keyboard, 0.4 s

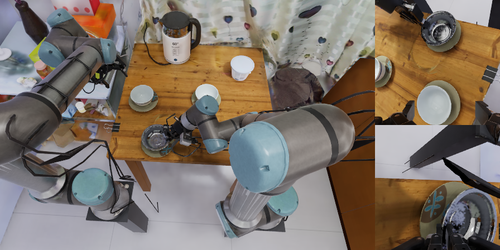R -75 918 474, -50 87 3, -87 -50 4, 9. L -289 751 657, 40 91 -7, -86 35 -37, 87. Camera 981, 1 86 51, 100 -1 0

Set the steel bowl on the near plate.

R> f6 x9
